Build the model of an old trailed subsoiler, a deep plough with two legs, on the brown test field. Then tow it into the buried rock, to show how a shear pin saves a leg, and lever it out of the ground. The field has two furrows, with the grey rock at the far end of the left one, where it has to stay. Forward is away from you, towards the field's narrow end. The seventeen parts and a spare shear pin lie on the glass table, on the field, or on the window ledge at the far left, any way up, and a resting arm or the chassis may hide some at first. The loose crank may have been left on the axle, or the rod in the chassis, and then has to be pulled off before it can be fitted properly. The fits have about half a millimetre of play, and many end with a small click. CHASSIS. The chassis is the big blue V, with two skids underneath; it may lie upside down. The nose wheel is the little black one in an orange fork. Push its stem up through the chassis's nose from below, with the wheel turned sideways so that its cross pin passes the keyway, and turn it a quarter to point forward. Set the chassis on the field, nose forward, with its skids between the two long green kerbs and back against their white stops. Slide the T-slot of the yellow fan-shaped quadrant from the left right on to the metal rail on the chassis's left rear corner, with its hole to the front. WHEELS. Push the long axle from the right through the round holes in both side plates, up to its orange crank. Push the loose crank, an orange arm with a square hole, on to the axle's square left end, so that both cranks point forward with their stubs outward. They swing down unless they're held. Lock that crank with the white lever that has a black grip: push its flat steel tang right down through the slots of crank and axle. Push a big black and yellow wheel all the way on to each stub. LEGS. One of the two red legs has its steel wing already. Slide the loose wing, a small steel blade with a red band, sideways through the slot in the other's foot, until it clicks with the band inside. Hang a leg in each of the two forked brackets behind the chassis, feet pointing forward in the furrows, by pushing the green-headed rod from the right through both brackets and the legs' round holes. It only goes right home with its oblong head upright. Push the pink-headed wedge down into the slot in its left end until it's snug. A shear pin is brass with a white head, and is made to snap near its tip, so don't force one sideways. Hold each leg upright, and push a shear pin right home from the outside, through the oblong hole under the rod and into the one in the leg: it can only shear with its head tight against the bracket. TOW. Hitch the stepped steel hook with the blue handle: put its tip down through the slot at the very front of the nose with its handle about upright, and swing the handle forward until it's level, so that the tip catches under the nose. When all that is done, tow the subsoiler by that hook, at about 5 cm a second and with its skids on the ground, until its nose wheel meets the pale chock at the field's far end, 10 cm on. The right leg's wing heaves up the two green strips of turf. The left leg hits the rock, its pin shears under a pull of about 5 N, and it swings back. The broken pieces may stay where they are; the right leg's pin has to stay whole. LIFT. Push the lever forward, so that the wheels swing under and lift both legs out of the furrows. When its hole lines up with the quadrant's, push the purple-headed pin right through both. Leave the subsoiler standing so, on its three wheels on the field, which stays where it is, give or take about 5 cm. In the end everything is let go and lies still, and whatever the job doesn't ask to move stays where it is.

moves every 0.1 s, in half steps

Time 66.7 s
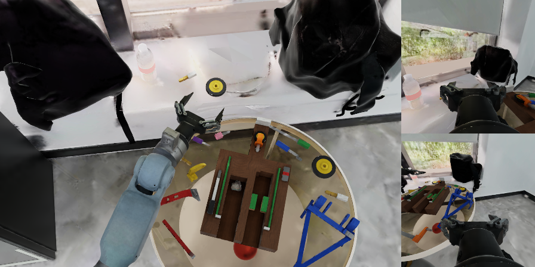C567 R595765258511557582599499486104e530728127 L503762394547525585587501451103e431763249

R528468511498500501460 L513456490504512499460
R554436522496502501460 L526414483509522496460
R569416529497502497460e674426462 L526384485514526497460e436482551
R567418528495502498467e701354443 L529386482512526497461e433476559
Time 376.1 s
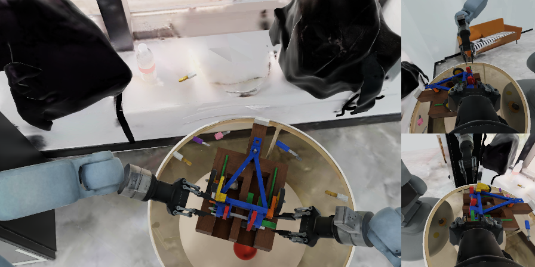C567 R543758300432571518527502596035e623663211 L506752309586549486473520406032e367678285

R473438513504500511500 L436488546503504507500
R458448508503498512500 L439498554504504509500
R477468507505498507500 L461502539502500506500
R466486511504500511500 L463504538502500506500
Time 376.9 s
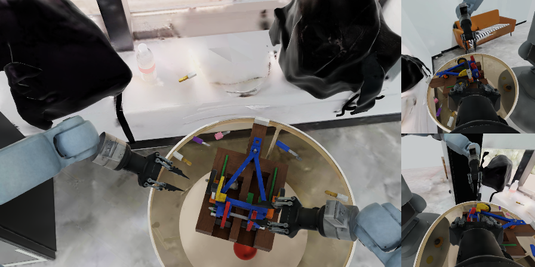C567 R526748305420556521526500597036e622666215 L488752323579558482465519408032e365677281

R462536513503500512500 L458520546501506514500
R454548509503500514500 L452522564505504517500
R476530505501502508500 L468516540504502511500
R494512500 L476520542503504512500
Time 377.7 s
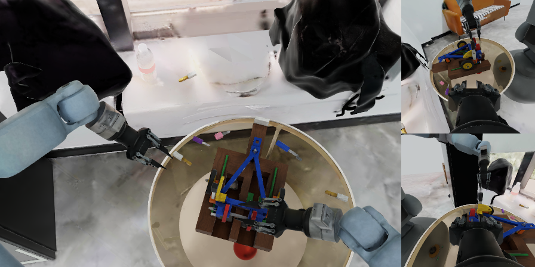C567 R520755307416550523527501596036e621671221 L475760341564573478454514413032e372677292

L464530551501504519500
L461532565504504520500
L473520541503502512500
L481528540502502516500
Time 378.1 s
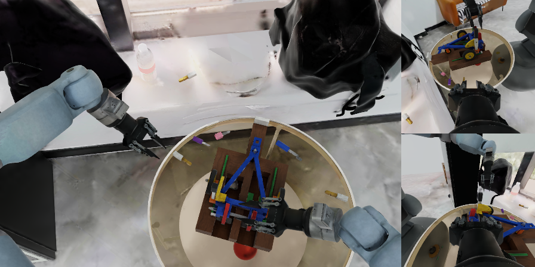C567 R520755307416550523527501596036e621671221 L470765350555580477449510414032e378677298

L480542548502504523500
L487540554502504523500
L486524536501500514500
L502524521500500511500
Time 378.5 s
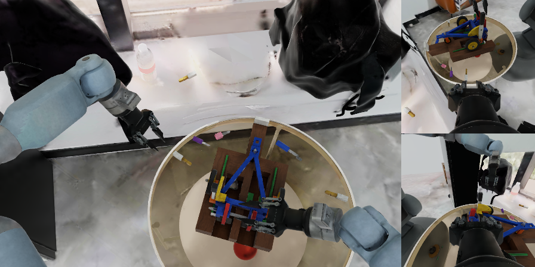C567 R520755307416550523527501596036e621671221 L469771358544587477446506416032e386677306

L510530515500500511500
L515530511500502511500
L506528510502500510500
L504522509501500508500
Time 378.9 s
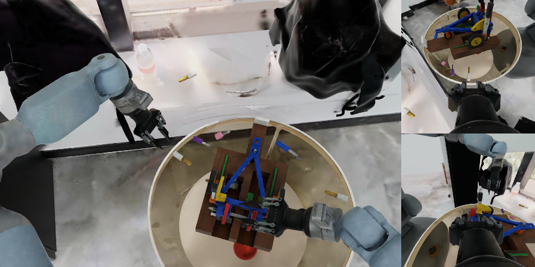C567 R520755307416550523527501596036e621671221 L472775360539589478445503416032e391678310

L504518505500500506500
L502516506500500506500
L500516506
L500516506500500506500
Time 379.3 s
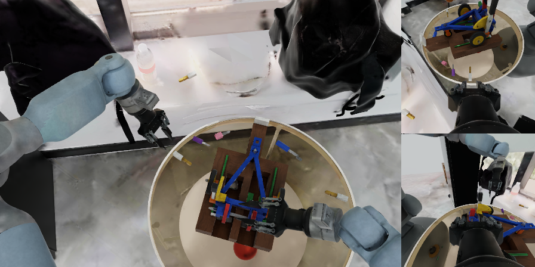C567 R520755307416550523527501596036e621671221 L474777361536590478445502417032e394678311

L500516504500500506500e520492512
L501514504e517490511
L498508505
L495504504
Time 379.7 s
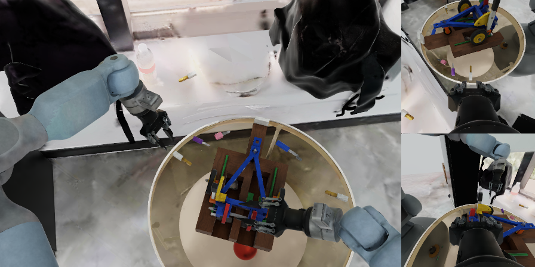C567 R520755307416550523527501596036e621671221 L474779362535591478444501417032e396677313

L496502501
L496502501
L496502501
L496502501
L496502501
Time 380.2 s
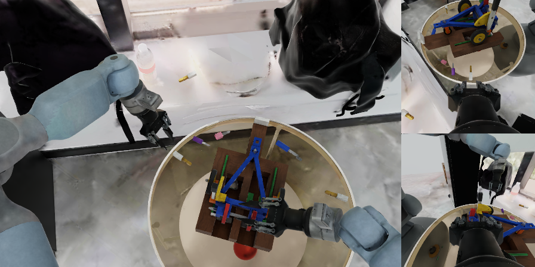C567 R520755307416550523527501596036e621671221 L474779362535591478444501417032e397677313

hold
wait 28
R496502501 L500502500
R490504502 L502506499
R488506503 L501506497
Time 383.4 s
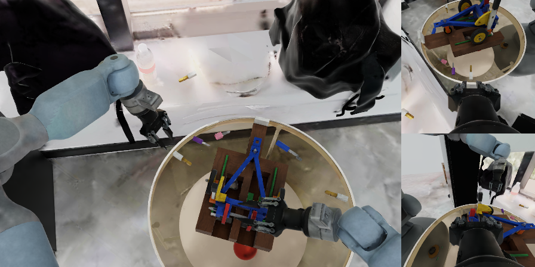C567 R519755307416550523527501596036e621671222 L474780362534591478445501417032e397677313

R488506503 L501508497
R488508503 L501508497
R488508503 L503508497
R488506503 L501506497
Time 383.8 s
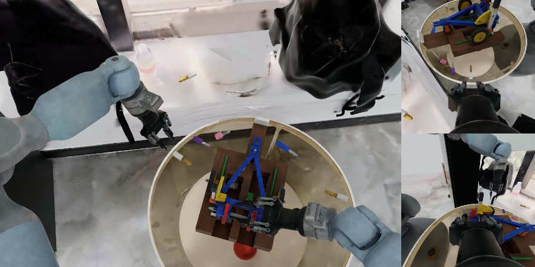C567 R517757308416550523527501596036e621672224 L474781362534591478445501417032e397677313

R489506504 L501506497
R488506503 L501508497
R488508503 L501508497
R488506503 L501508497e508494505
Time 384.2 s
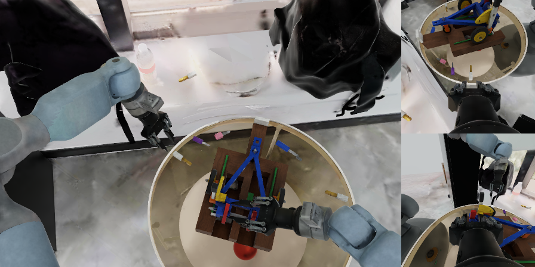C567 R515758308416550523527501596036e620672226 L475782361534591478445500417032e397677313

R488506503 L502506499e508494505
R489506504 L502504499
R489508504 L504504500
R490508502 L504506499
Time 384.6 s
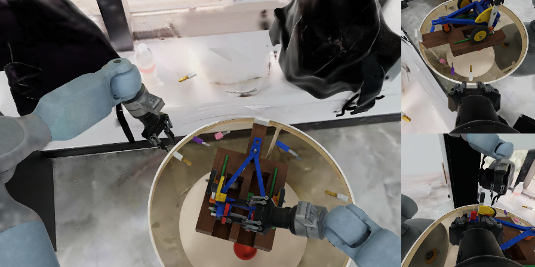C567 R512759309416550523527501596036e619673228 L475783361534591478445501417032e398677314

R492506501 L501506497
R496504501 L501508497
L503512497
L503514497
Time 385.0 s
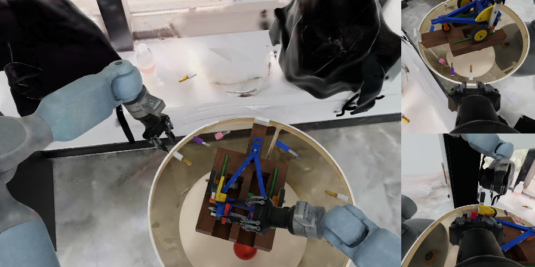C567 R512760309416550523527501596036e619673228 L476785361534591478445501417032e399677314

L503514497
L503514497
L503514497
L503514497
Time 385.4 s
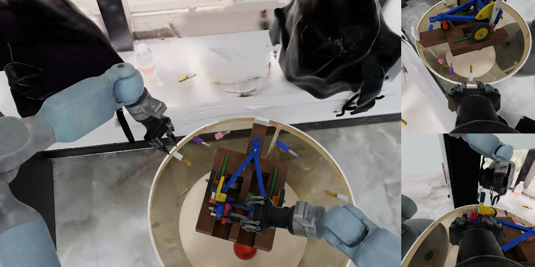C567 R512760309416550523527501596036e619674228 L476787360534591478445501417032e399678314

L503514497
L502514495
L503514497
L503514497
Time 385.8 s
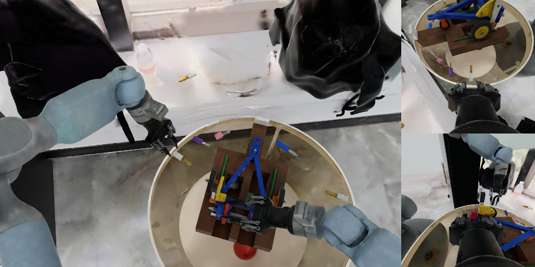C567 R512760309416550523527501596036e619674229 L477789360534591478445501417032e400679315

L503514497
L501514497
L501514497
L501514497
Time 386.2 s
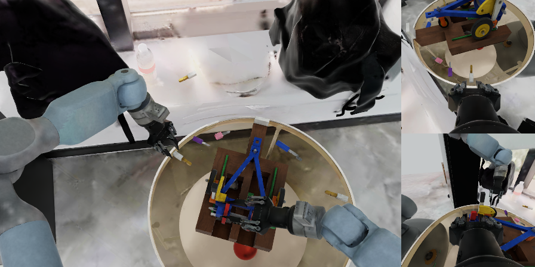C567 R512760309416550523527501596036e619674229 L478792359534591478445501417032e401680315

L501508497
L499504498
hold
hold
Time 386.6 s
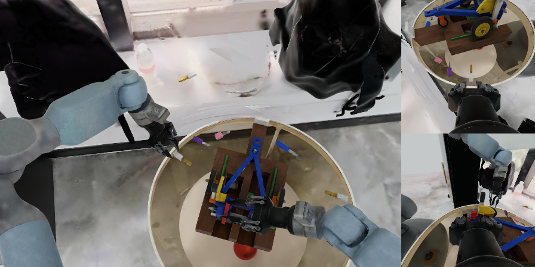C567 R512760309416550523527501596036e619674229 L478792359534591478445501417032e401681315

L500502500500502500468
L500502500498502501468
L500500500498500501479
L500500500500498500488
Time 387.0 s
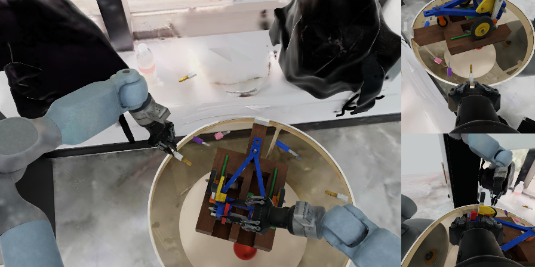C567 R512760309416550523527501596036e619674229 L478793359534591477444500417013e402681315

L500500500500498500488
L500500500500500500488
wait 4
R500500500500500500495
R500500500500500500495
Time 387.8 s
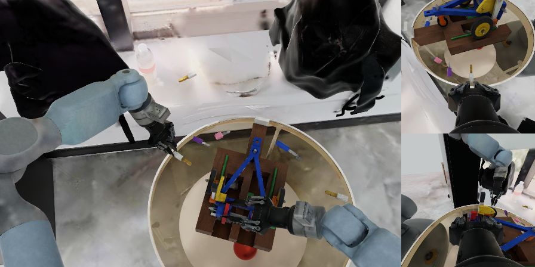C567 R512760309416550523527501596034e619674229 L478793359534591477444500417013e402681315

R500500500500500500494
R500500500500500500494
R500500500500500500494
R500500500500500500494
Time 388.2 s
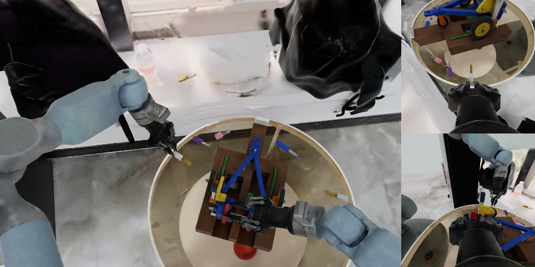C567 R512760309416550523527501596026e619674229 L478793359534591477444500417013e402681315

R500500500500500500494
R500500500500500500494
R500500500500500500494
R499500498500500500494
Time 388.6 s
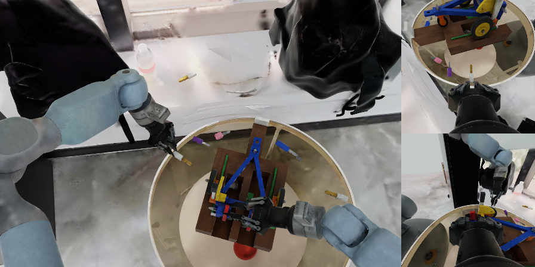C567 R512760309416550523527501596020e619674229 L478793359534591477444500417013e402681315

R499500498500500500494
R500500500500500500494
R500500500500500500495
R500500500500500500507
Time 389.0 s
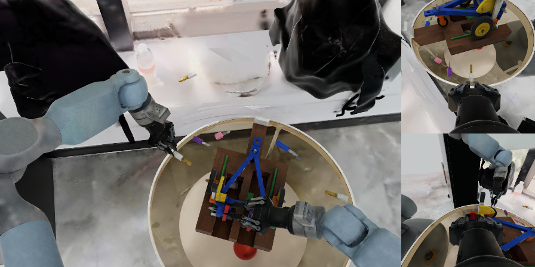C567 R512760309416550523527501596019e619674229 L478793359534591477444500417013e401681315

hold
hold
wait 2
L489460498
L477420496500496500490
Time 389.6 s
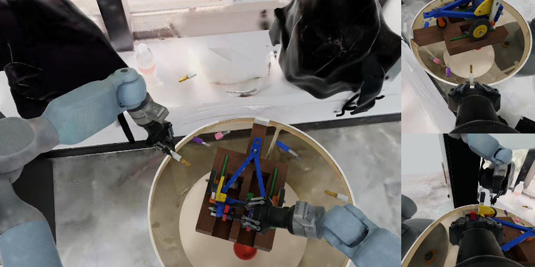C567 R512760309416550523527501596019e619674229 L475788358533591477445499417013e399679314

L455410494501492497490
L437424482500490496490
L457450455500486496490
L488466436500486496490
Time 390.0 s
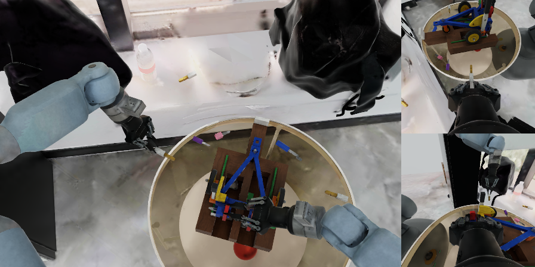C567 R512760309416550523527501596019e619674229 L465775354537591481454500411013e384673304

L506472427499490496490
L512478431499490496490
L522482429499488496490
L525484426499490496490
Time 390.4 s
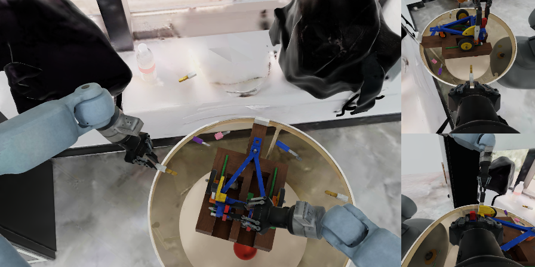C567 R512760309416550523527501596019e619674229 L467772340541590484463500407013e375673295

L533488429499492496490e469514465
L540494433499492496490e479516474
L543500434499492496490
L547506439499494496490
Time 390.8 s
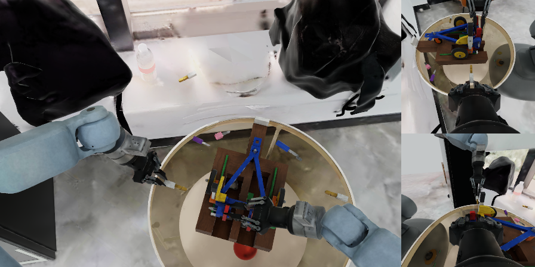C567 R512760309416550523527501596019e619674229 L475771328544589487470501405013e371676290

L552510445
L549510451499498498490
L534506465
L528504472
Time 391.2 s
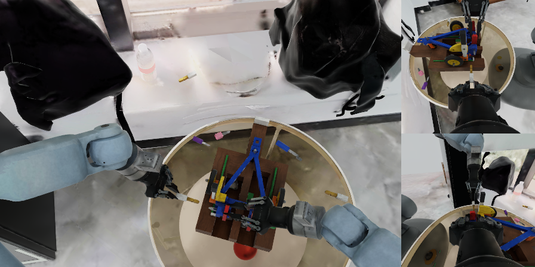C567 R512760309416550523527501596019e619674229 L482773321545589487472501404013e372676292

L531504479500498500490
L532502477
L524502480
L519500484
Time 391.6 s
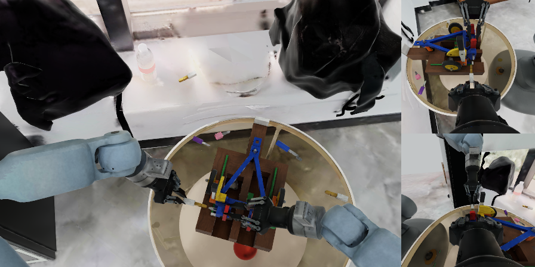C567 R512760309416550523527501596019e619674229 L487774318545589488473501404013e374677294

L516500487
L515500490
L515500490
L515500488499498498490
